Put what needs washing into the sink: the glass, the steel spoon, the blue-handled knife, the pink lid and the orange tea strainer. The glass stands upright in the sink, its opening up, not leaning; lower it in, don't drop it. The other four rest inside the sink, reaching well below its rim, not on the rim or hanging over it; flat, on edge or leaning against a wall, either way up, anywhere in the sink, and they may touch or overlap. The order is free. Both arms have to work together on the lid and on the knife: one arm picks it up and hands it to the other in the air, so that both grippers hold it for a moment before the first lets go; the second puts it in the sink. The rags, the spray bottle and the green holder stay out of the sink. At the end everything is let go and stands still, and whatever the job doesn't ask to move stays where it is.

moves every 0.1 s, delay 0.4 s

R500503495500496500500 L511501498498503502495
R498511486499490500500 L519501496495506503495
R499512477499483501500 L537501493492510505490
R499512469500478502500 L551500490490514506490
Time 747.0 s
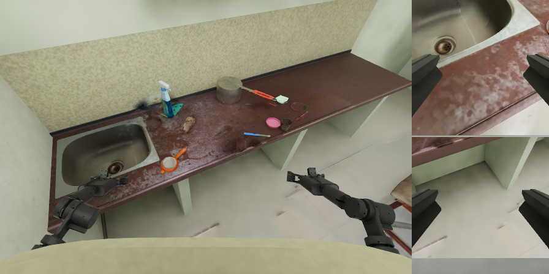C547 R605693373500567574600501499079e609637237 L397698371498570572600503500079e393637238 E500548

R501509466502476502500 L557500489489516506490
R498506467503478502500 L559500489489517506490
R503505477502487501500 L533498495494509503490
R505508479502489502500 L533499494495510502490
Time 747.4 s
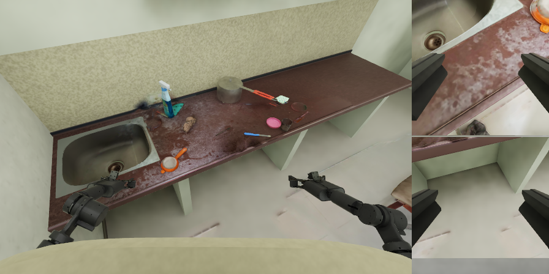C547 R605695368486565574598502517079e625632234 L410700367502577564599509487069e395637242 E500548

R501507482502490502500 L524500495496508502490
R499506478504488504500 L534499494494510502490
R498508478505486502500e483512492 L552501489491516504490
R499509483503491504500 L562501488491519502494
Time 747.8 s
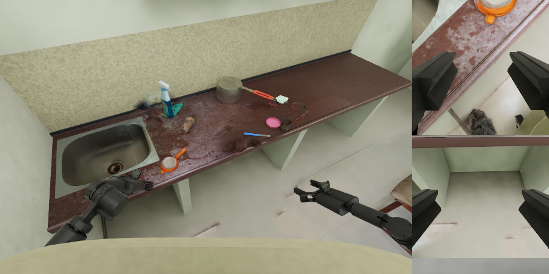C547 R605696357464561571589500545079e648620231 L432699363509584553593512465052e400637252 E500548

R498506490502495501500 L561501489491519501500e514486538
R498502495 L561502489491519501500e516482541
R498502497 L558502490492519500500
R498503497 L556503490493518499500
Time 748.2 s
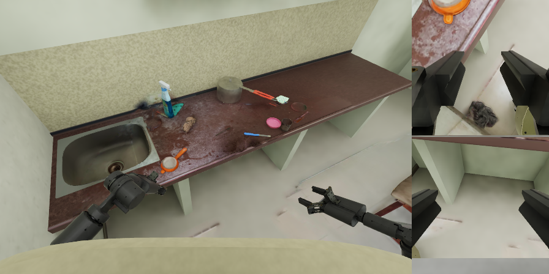C547 R606699350451556567580499560079e644623227 L451700358514590541583511446037e406634262 E500548

R498503496 L540502493495512499500
R498502496 L526500496497508499500e503485523
R498502496 L512500499499504499500e495491516
R498503496 L500500502
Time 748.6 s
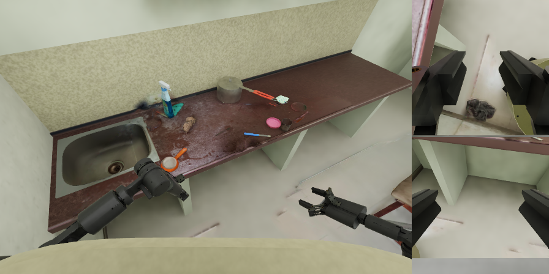C547 R606699349449554567579499561079e642624227 L477702352523595523563504423035e414627277 E500548

R498503497 L498500502
R498502497 L498499502
R498502496 L498499501
R498502496 L498500501
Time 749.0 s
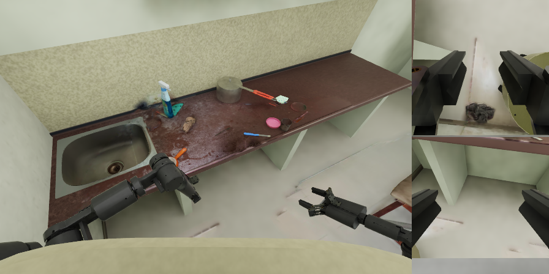C547 R606699349449554567579499561079e642624227 L489702350526595517554500416035e418622284 E500548

R498503496 L498500501
R498503496 L498500501
R498503496 L498500502
R498503496 L498500502
R498502496 L498500501
R499501498
L498499501
L498500501
R499501498 L499500502
R499501498 L499500502
L498499501
L498499501 B504498500
L498500502 B509497500
L498500501 B514495500
L498500501 B517494500
L498500501 B518494501
L498499502 B518494501
L498500501 B518494501
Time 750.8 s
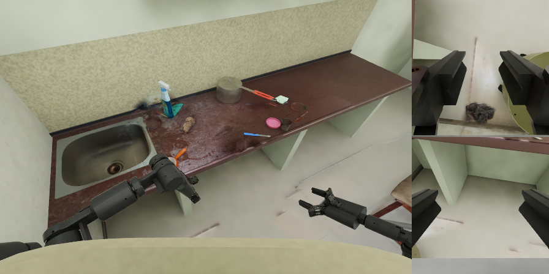C547 R606700349449555567579499561079e643624228 L488703350526595517554500416035e417622284 E500548

L498500501 B518494500
L498500501 B518493500
L498500502 B517493501
L499500502 B517493501
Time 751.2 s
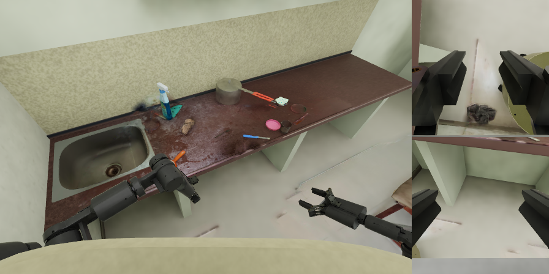C548 R608700349449555566579499562079e645625227 L490703349526595517554500416035e420623283 E500548

L499499501 B517494501
B518494501
B518494501
B518494501
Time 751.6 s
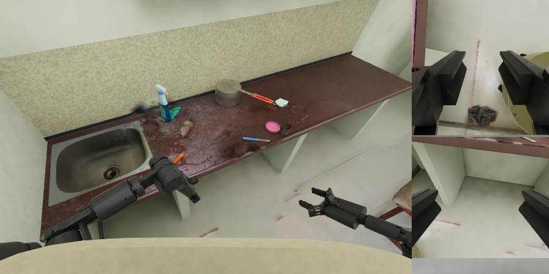C547 R609696349450555567579499561079e644620227 L490699351526595517553500415035e419619286 E500548

B518493501
B518493500
B518493501
B518494501
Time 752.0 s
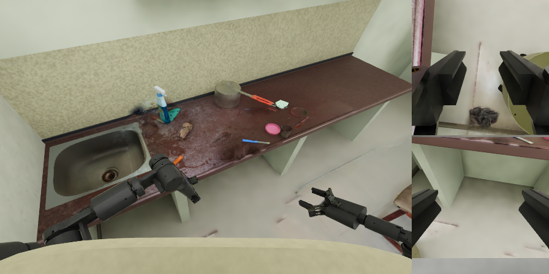C548 R605699353449555566579499562079e642624232 L487702354526595517554500416035e416622288 E500548

B518494501
B517494501
B517494501
B517494501
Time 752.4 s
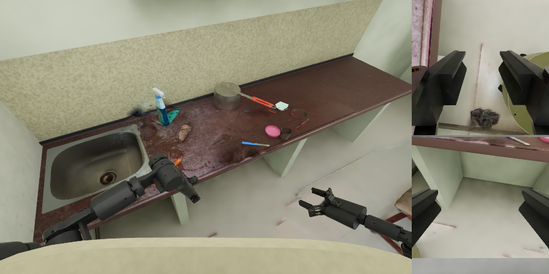C547 R608699347449555566579499561079e645624226 L490702348526595517554500416035e419622282 E500548

B518493500
B518493501
B518493501
B518494501
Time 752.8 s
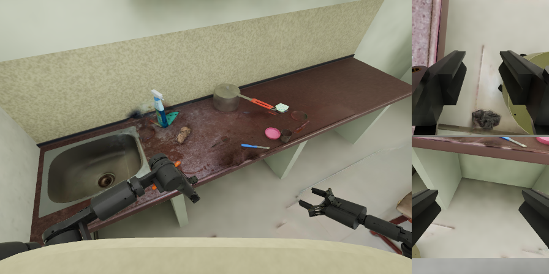C548 R608702346450555567580499560079e643627224 L490705349526595517553500415035e419625284 E500548

B518494501
B518494501
B518494501
B518493501
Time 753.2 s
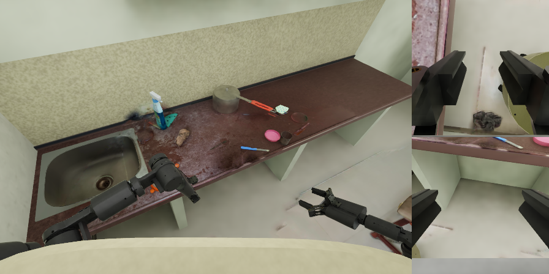C548 R605699345450555567579499561079e640624223 L486702348526595517553500415035e415622282 E500548

B517493500
B517493501
B517494501
B518494501
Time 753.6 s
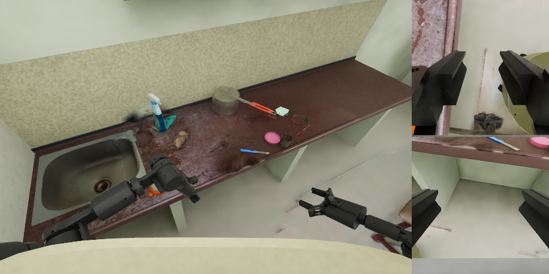C548 R608699348449555567579499561079e643624226 L489702350526595517554500416035e418622284 E500548

B518494501
B518494501
B518493500
B518493501
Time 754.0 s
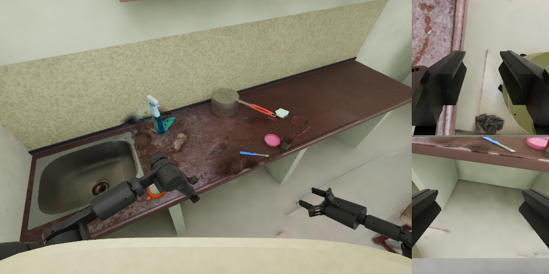C548 R607700346450555567580499560079e642625224 L489703350526595517553500415035e417623285 E500548

B518493501
B518494501
B518494501
B517494501
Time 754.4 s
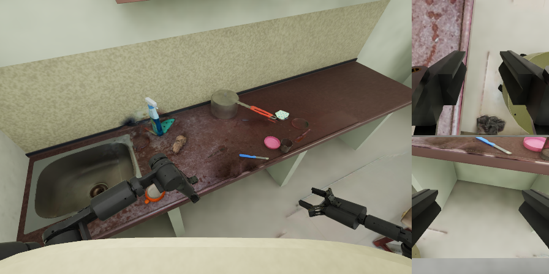C547 R608699350450555567580499560079e643624228 L490702353526595517553500415035e419622287 E500548

B517494501
B517493501
B518493500
B518493500
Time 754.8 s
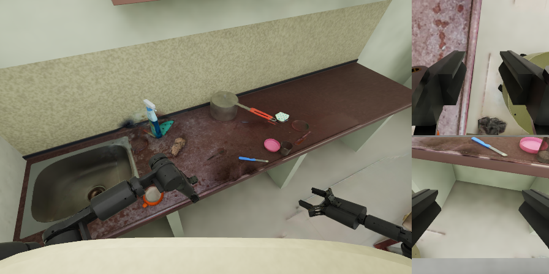C548 R606704347448555566578499562079e644629226 L488707347526595517555500417035e418627280 E500548

B518494501
B518494501
B518494501
B518494501
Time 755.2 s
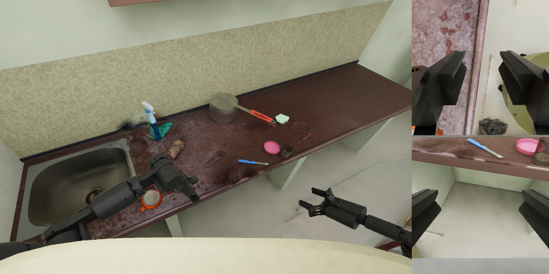C548 R606703347449555567579499561079e641628225 L487706349526595517553500416035e416626283 E500548

B518493501
B518493501
B517493501
B517494501
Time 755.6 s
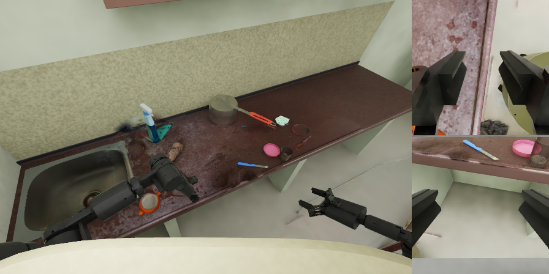C548 R607702346449555566579499562079e644627225 L489705347526595517554500416035e419625281 E500548

B517494500
B518494500
B518494501
B518494501
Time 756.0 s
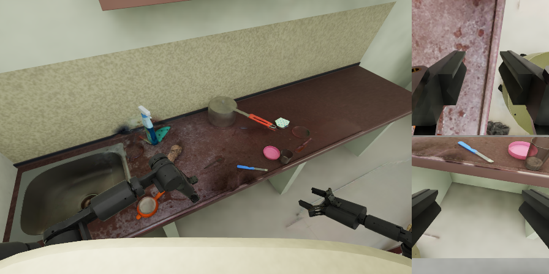C548 R604701346449555567579499561079e640626225 L486704348526595517554500416035e415624282 E500548

B518493501
B518493501
B518493501
B518494501
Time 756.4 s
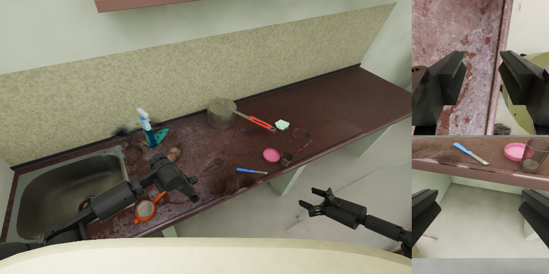C547 R603699354449555567579499561079e639623233 L485702356526595517554500416035e414621290 E500548

B518494501
B517494501
B517494501
B517493501
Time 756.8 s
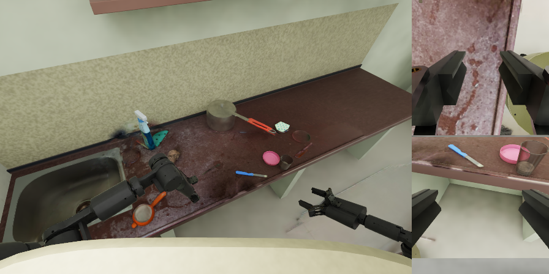C547 R609703346449555566579499562079e646628225 L491706347526595517555500416035e420626280 E500548

B518493501
B518493500
B518494501
B518494501
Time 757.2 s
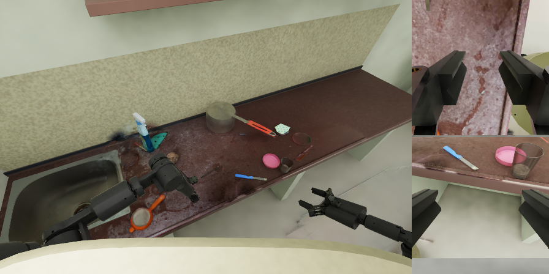C547 R609701348449555567579499561079e644626226 L490704350526595517554500416035e419624284 E500548

B518494500
B518494501
B518493501
B518493501
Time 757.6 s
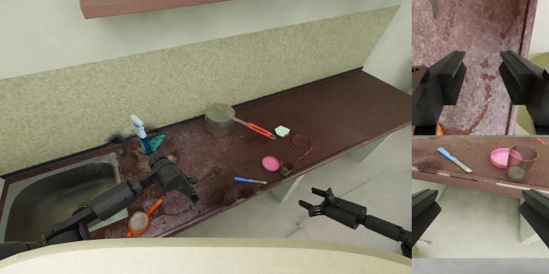C548 R606701346449555566579499561079e642625225 L487704348526595517554500416035e417624281 E500548

B517493501
B517494501
B517494501
B518494501
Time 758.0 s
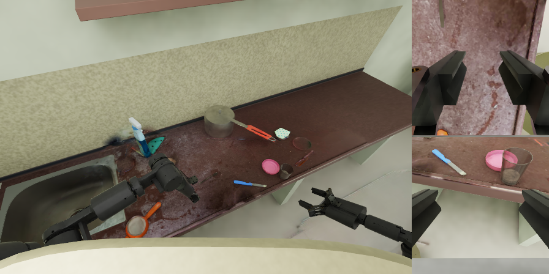C547 R607700351449555566579499562079e644625230 L488703352526595517555500416035e418623285 E500548

B518494501
B518493501
B518493501
B518493501
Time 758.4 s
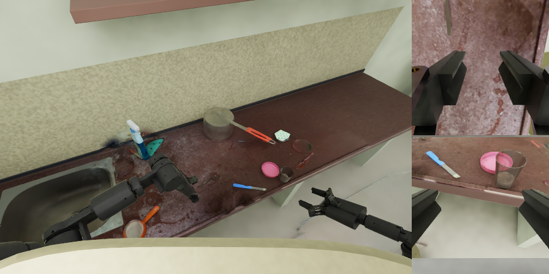C548 R607702347449555567579499561079e643627226 L489705349526595517554500416035e418625284 E500548

B518494500
B518494501
B518494501
B517494501
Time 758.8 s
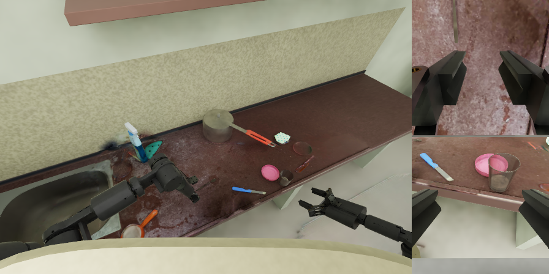C548 R611701345449555567579499561079e646626223 L493704347526595517553500415035e422624281 E500548

B517494501
B517493501
B513495501
B508496500
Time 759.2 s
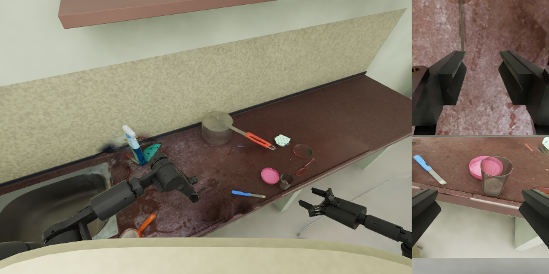C548 R606701350449555567579499561079e642625229 L488704352526595517554500416035e417623286 E500548

hold
hold
hold
hold
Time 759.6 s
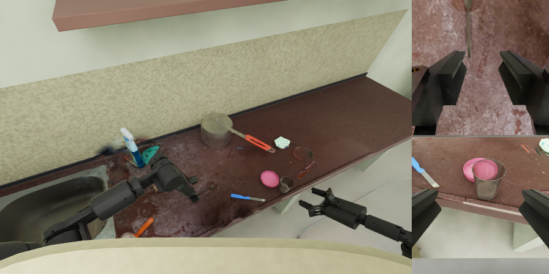C548 R605701353449555567579499561079e640625231 L486704355526595517554500416035e416623289 E500548

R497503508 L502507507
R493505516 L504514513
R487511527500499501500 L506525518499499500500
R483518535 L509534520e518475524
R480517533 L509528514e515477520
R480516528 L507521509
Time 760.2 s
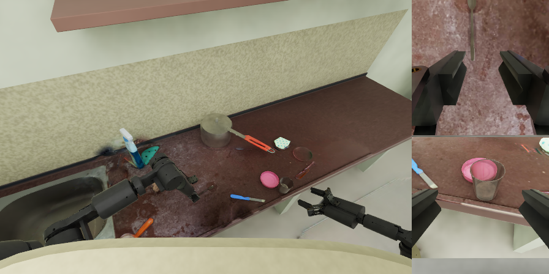C548 R604702347449555567579500561079e640627227 L487706350526595517554500416035e417622283 E500548

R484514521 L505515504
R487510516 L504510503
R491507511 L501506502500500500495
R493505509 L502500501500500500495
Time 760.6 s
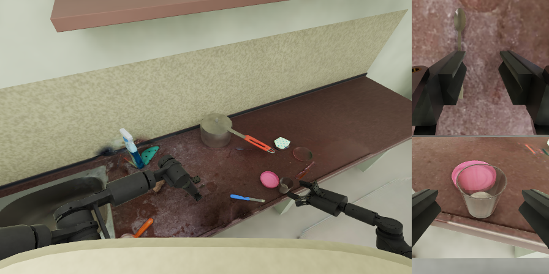C548 R598709359448554566579500562079e632630240 L490718355525595516555500416035e424613290 E500548

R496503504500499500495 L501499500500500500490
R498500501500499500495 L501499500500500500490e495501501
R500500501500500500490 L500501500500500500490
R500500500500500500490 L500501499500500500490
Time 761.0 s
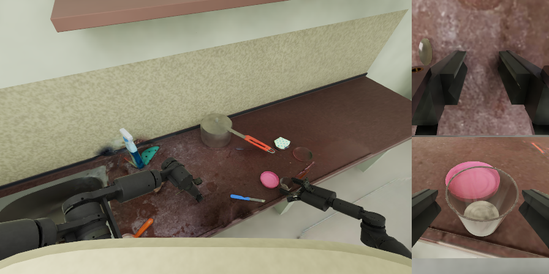C548 R593713366448554566579500561079e626631248 L491722356525595516555500416032e430609292 E500548

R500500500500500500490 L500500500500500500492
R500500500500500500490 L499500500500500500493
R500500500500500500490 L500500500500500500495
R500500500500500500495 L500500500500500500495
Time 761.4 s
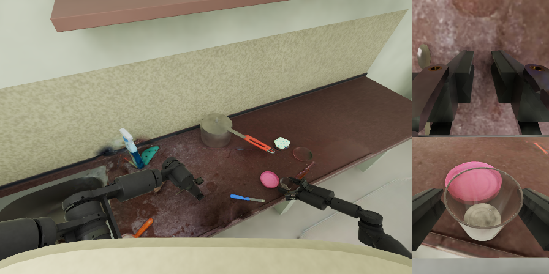C548 R592714366448554566578501562069e625631250 L492722356526595516555499416017e430608292 E500548

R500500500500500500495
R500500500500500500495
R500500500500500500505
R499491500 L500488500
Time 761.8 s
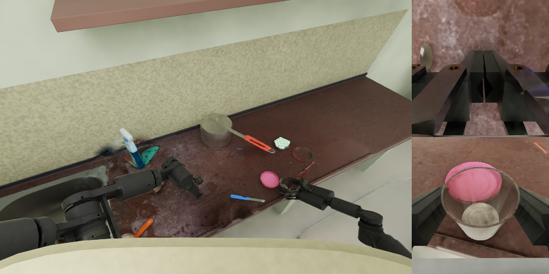C548 R592714366448554566578501562063e625631250 L492722356526595516555499416001e429608292 E500548

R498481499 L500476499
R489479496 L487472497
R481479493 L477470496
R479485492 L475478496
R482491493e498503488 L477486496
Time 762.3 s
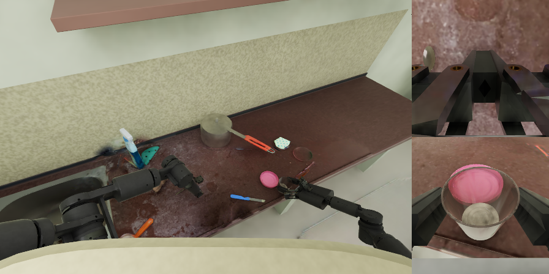C548 R591711366447554565578501563063e626631249 L492718356526595516555499416000e426610292 E500548

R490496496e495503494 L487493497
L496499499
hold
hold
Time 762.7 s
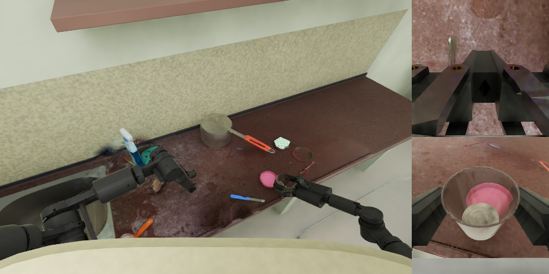C548 R584703364447554565578500563063e630630242 L484706356526595517555500416000e414616290 E500548

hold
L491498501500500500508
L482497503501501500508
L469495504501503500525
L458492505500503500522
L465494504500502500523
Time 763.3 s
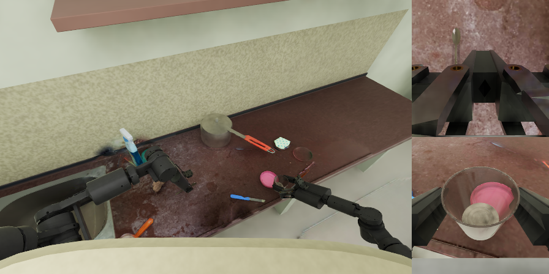C548 R583703363447555565578500563063e629631241 L481705355526595517555500416000e410617289 E500548

L476496503500502500512
L489498501500501500508
L498500500
hold
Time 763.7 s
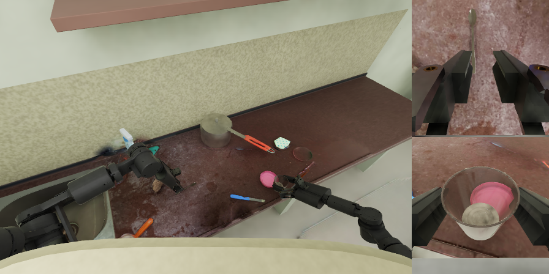C548 R583703363447555565578500563063e629631241 L468703357526595516552500414024e400618289 E500548

hold
hold
L503509502500499500500
L507518505
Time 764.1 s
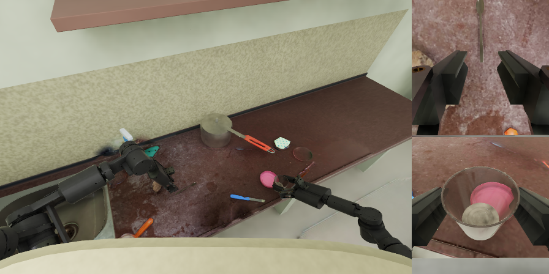C548 R583703363447555565578500563063e629631241 L463702357527595516550500414032e396618289 E500548

L511528506500498501500
L514534508500497500500
L512529506
L508522504
L505515503500500500495
L505511503500500500495
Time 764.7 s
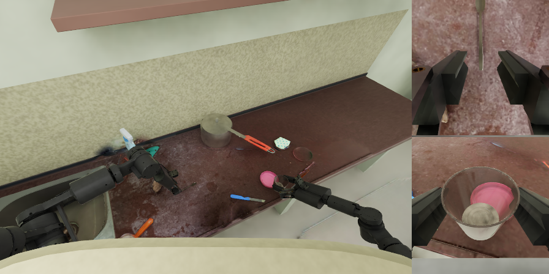C548 R583703363447555565578500563063e629631241 L467712359526595516553500415032e402618289 E500548

L503506502500500500490
L501501500500500500490
L500499500500500500490
L500500500500500500491
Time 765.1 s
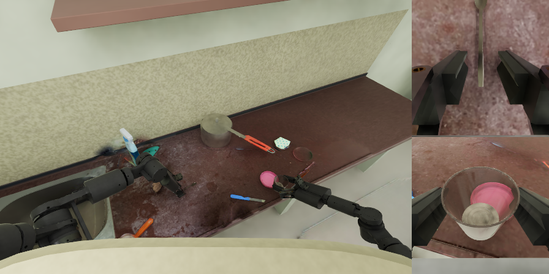C548 R583703363447555565578500563063e629631241 L470721360526595517553500415030e409616291 E500548

L500500500500500500493
L500500500500500500494
L499500500500500500495
L500500500500500500495
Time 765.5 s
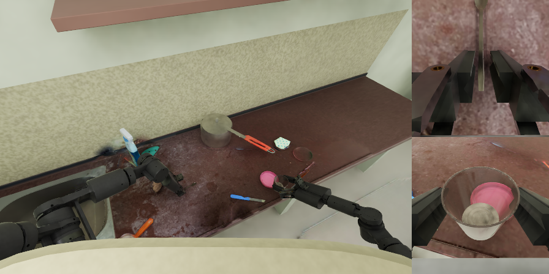C548 R583703363447555565578500563063e629631241 L470722361526595517553500415014e411615291 E500548

L500500500500500500495
L500500500500500500495
L500500500500500500505
L500488500
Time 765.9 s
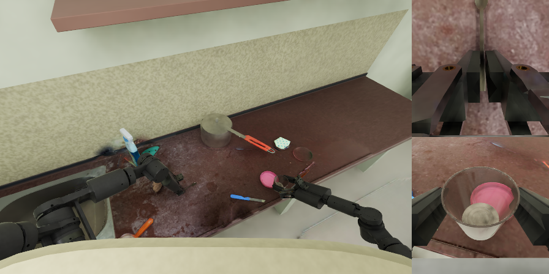C548 R583703363447555565578500563063e629631241 L470722361526595517553500415006e410615291 E500548

L499476500
L488471498
L478469495
L476477494
L477485494
L488493497
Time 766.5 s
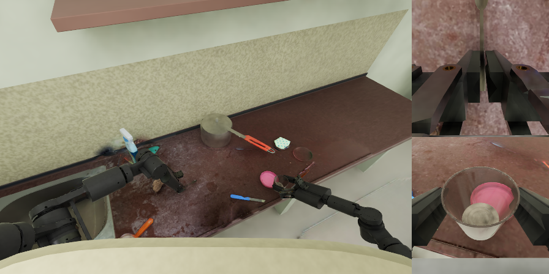C548 R583703363447555565578500563063e629631241 L470715361527595517553500415006e407616291 E500548

L497499500
hold
hold
hold
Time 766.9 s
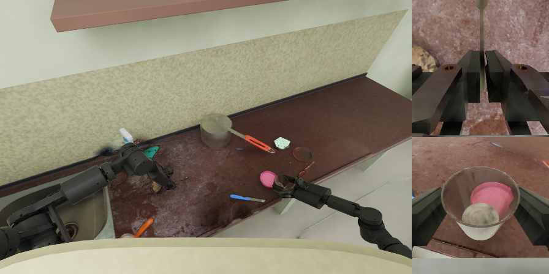C548 R583703363447555565578500563063e629631241 L461706359526595517553501415006e396618289 E500548

L489498498499497501500
L478496496499494501500
L460493495499490501500
L445491493499486502500
L438492491499483503500
L437493490499483502500
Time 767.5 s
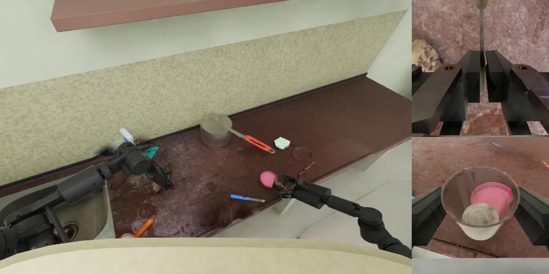C548 R583703363447555565578500563063e629631241 L458705358525595517556500417006e393618287 E500548

L436495490499483502500
L435496490499482502500
L435497491500483501500
L436498491500483501500
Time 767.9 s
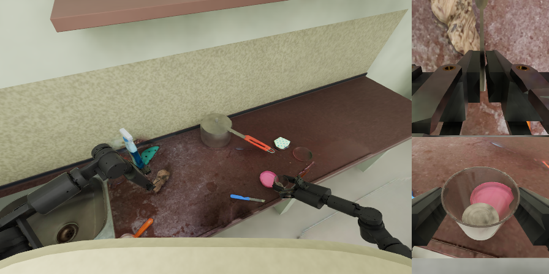C548 R583703363447555565578500563063e629631241 L435701355519596520573500432006e379621280 E500548

L436500490500482501500e479501472
L436501490501482501500e482501471
L438509489501483501500
L438516490502483501500
